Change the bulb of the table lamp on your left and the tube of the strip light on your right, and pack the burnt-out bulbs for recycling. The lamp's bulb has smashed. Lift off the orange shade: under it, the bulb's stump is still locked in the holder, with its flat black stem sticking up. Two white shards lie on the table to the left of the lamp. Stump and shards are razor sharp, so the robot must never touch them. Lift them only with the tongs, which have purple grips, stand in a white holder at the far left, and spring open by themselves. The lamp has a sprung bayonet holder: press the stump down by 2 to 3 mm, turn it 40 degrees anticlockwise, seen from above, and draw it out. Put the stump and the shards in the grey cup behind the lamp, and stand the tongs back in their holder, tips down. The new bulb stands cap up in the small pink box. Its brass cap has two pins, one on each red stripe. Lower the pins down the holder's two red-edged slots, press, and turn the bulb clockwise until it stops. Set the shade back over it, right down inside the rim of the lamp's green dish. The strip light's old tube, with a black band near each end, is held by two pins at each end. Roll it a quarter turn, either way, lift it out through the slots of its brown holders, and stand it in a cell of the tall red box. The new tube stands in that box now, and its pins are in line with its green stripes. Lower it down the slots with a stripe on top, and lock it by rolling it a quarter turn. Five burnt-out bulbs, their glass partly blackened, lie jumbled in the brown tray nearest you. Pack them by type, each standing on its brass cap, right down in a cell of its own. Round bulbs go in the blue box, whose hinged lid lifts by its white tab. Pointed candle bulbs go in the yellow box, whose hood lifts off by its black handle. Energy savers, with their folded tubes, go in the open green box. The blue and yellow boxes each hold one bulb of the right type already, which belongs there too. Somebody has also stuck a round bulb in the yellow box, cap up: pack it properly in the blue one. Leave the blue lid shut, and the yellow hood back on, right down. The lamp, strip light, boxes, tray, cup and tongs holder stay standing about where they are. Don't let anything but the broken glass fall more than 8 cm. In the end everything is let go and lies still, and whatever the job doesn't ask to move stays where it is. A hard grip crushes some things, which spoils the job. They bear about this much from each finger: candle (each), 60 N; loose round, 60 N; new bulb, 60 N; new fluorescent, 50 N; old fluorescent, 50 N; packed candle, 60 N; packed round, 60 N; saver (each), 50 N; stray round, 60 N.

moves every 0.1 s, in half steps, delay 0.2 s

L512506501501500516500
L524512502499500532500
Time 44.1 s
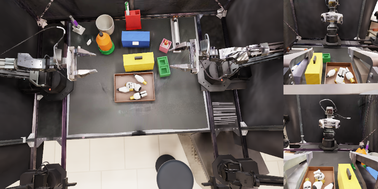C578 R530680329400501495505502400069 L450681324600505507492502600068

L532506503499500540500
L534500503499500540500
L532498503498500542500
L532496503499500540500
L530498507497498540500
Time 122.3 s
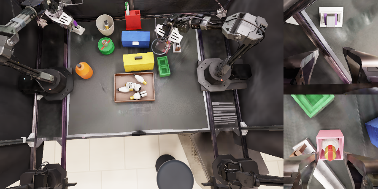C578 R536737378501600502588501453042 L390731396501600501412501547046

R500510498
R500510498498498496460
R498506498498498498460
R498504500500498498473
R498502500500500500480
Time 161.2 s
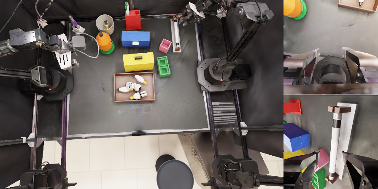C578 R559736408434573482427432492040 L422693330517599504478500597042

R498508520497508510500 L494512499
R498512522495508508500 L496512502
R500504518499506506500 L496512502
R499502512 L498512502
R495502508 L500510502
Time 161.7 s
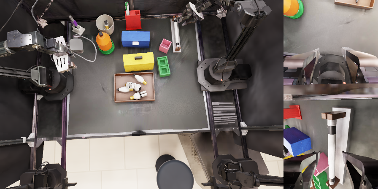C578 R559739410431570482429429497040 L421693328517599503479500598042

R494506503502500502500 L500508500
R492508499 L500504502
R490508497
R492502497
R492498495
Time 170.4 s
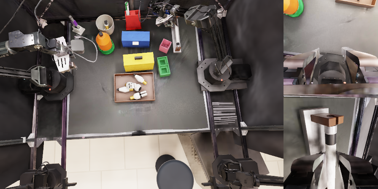C578 R555746409570570489429570496018 L421695329515599503479500598042

hold
R498498500
R496496496
R498496498
R498496498
R496488500502500502490
R494478501504500504490
R496476502
R494472501
R496468502
R496464502
R496462502
R496460502
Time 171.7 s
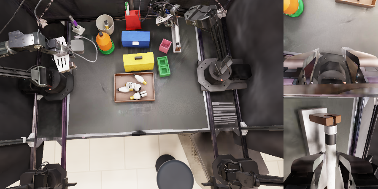C578 R555744409570571489429570497018 L421695329515599503479500598042

R498466502500498502490
R500472500498498500490
R500478500
R500480502
R498484500
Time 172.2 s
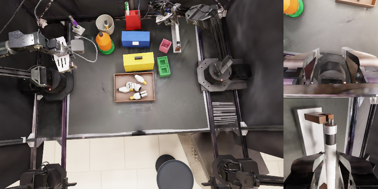C578 R555741409571570489429571497018 L421695329515599503479500598042

R498484500
R498486500
R498490500
R498496500
hold
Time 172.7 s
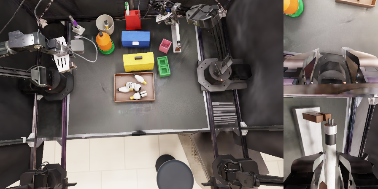C578 R555740409570570489429570496018 L421695329515599503479500598042

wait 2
R486480501511492507490
R474464500521484514490
R464450501529480519490
R462450503531480519490
R461450507532480521490
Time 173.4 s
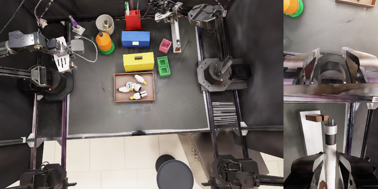C578 R550733410565576502424565498018 L421695329515599503479500598042

R463452509532480521490
R461452509533480519490
R457454508533480519490
R455456508533478519490
R453456510532478521490
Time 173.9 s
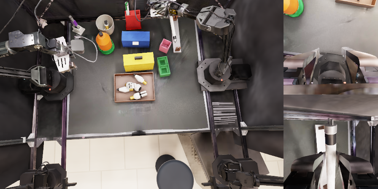C578 R541720411549582531414551501018 L421695329515599503479500598042

R451458510532478521490
R449462512533478519490
R447464511533478519490
R445466511531478519490
R443464511531478519490
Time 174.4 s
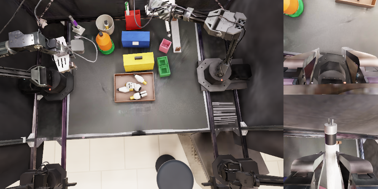C578 R529709413528577557407536498018 L421695329515599503479500598042

R441466513533478519490
R441466511533478519490
R441466511533478519490
R441462511533478519490
R441464511533476519490
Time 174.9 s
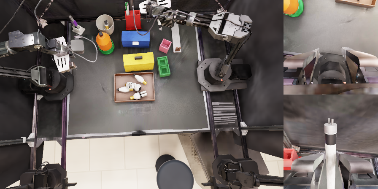C578 R516698416506563577403520491018 L421695329515599503479500598042

R443464511533476517490
R443462509533476517490
R441462507533476517490
R441464507533476517490
R449478508527480512490
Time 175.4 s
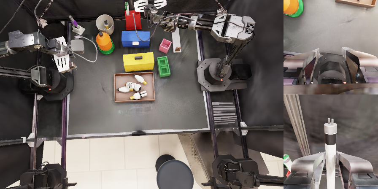C578 R504687418484541590402507479018 L421695329515599503479500598042

R459492505522484506490
R468504503516488501490
R470516501512490499490
R478528502506492495490
R480532502505494494490
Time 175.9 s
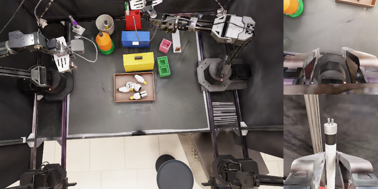C578 R497678419471522593405500470018 L421695329515599503479500598042

R480530502504494496490
R478530504506492497490
R480532504506492497490
R486532503504496498490
R492532503504498498490
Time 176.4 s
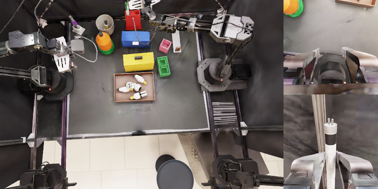C578 R493676419466516593406498466018 L421695329515599503479500598042

R494534503
R496536504501498494490
R496538504499498492490
R495536506499500492490
R495534506499500492490
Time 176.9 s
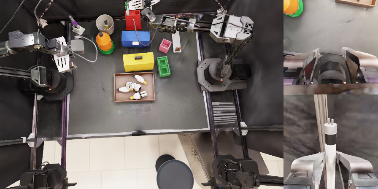C578 R493676419465513593406497465018 L421695329515599503479500598042

R495536506499500492490
R498528504499500494490
R498518504
R500510502
R500506502
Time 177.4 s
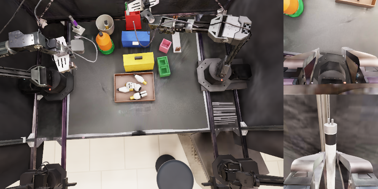C578 R492680419465515593406499465018 L421695329515599503479500598042

hold
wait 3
R502510502
R504522502
R502528502
R502530502
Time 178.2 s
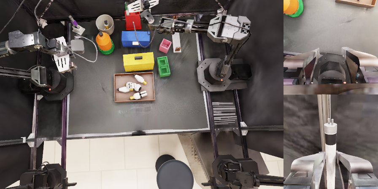C578 R492682419465515592407499464018 L421695329515599503479500598042

R502530502
R502530502
R502536502
R502540502
R502554502
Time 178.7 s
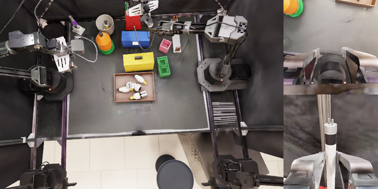C578 R492689419465515592407499464018 L421695329515599503479500598042

R502568502
R504572502
R502566500
R502548500
R504540500
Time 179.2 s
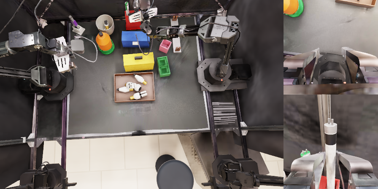C578 R492704419465516592406499465018 L421695329515599503479500598042

R502532502
R502528502
R504524502
R504514502
R506510503
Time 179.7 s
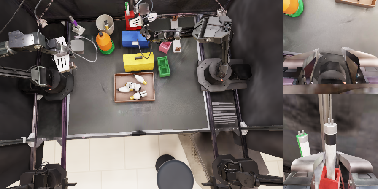C578 R492712419465516592407500465018 L421695329515599503479500598042

R504510502
R506512503
R504514502
R504514502
R504510502
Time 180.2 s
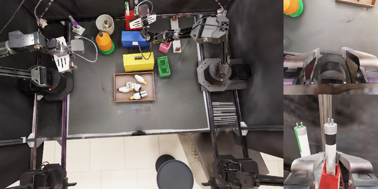C578 R492715419465516592406500465018 L421695329515599503479500598042

R506502503
R506498503
R504498502
R504498502
R504498502
R504496502
hold
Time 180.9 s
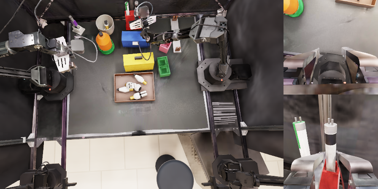C578 R492716419465515593406500465018 L421695329515599503479500598042

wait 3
R500498500500500502520
R500498500500500502519
R500498500500500500515
hold
hold
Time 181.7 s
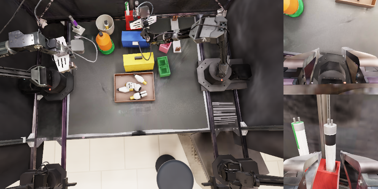C578 R492716419466515593406499465035 L421695329515599503479500598042

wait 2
R510490481500500502500
R519478464499502506500
R514472451499502506500
R501476440
R476490448500502502500
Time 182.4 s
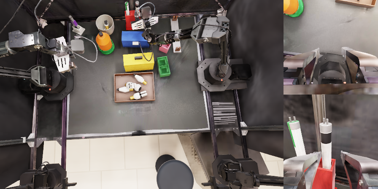C578 R496715417468515593405498468035 L421695329515599503479500598042

R457498460502504500500
R444500469502506502500
R444502473502504502500
R448500473502504502500
R462498481
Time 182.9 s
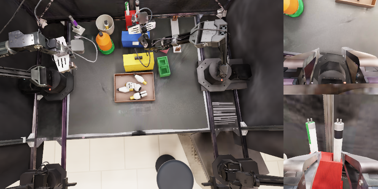C578 R490714409471515595404499471035 L421695329515599503479500598042

R465498487
R468500493502500502500
R468500495
R475500492
R480500496502500500500
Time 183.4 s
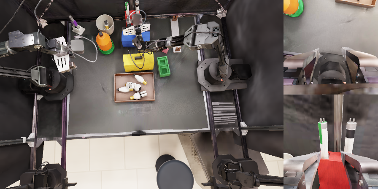C578 R485714409473514595404499473035 L421695329515599503479500598042

R482500500502498498500
R482502504
R483502507
R487500507
R490498505
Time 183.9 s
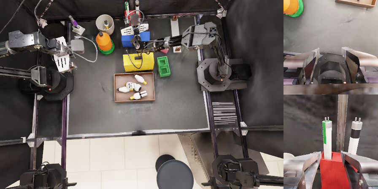C578 R483715409473514595404500473035 L421695329515599503479500598042

R490498501
R488498499
R488496499
R492498499
R494498497
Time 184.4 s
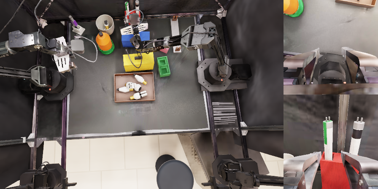C578 R482715410473514595404500473035 L421695329515599503479500598042

hold
hold
hold
hold
R495500512
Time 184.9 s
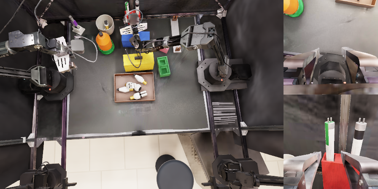C578 R481715410473514595404500472035 L421695329515599503479500598042

R492502523
R494506526500498498500
R497504530
R500504528
R498504524
R498502520
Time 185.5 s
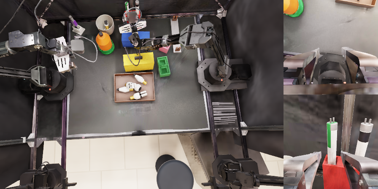C578 R479715414471514595404500471035 L421695329515599503479500598042

R498502520
R500502522
R500502518
R503500514
R501500508
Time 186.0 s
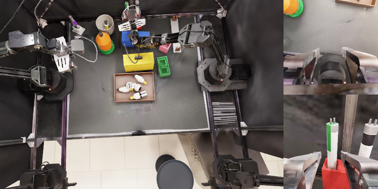C578 R478716417471514595404500471035 L421695329515599503479500598042

R501500506
R503498506
R504500504500502500465
R502500502500502500465
R500500500500500500479
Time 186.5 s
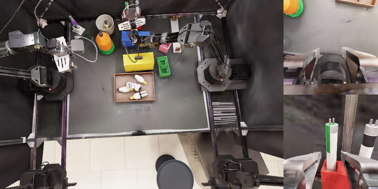C578 R478716418471514595404500471022 L421695329515599503479500598042

R502500500500500500483
R502500500500500500483
R502500500500500500483
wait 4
R504474500500502504490
R506450501497504506490
R504432498497502506490
R500422498
R498404498
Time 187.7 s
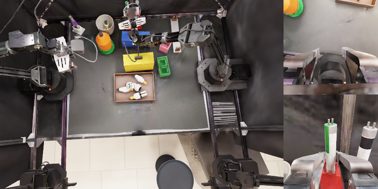C578 R480713418473515595404500472018 L421695329515599503479500598042

R498390498
R498378500501500506490
R498374500501500506490
R498384498499500508490
R498396496499500508490
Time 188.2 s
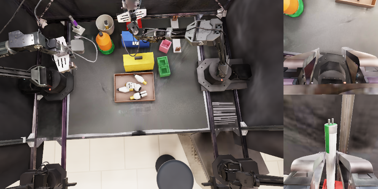C578 R480695419473515595404501472018 L421695329515599503479500598042

R498408496499500508490
R496414496499498508490
R505432492497498506490
R513450489494496505490
R532476483483494509490
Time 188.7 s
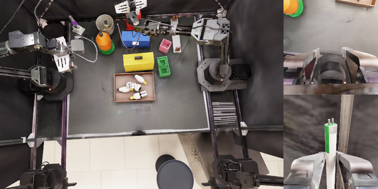C578 R480680419473516595404501473018 L421695329515599503479500598042

R548500476475490510490
R563520471469488511490
R569526470465488511490
R554522477471492508490
R552524474471492508490
